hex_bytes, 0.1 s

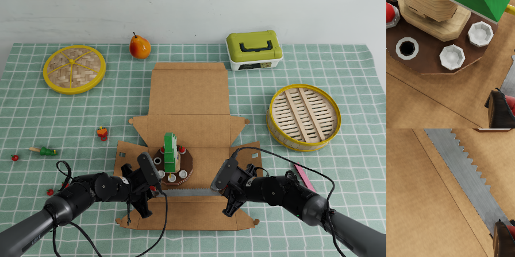R 88 784 234, -43 87 25, 51 0 86, 17. L -109 782 230, 44 87 23, 46 0 -89, 17. Camera 851, 0 88 47, 100 0 0

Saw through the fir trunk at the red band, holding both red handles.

7EE804814800800800FFF7FA803816800800800FFF
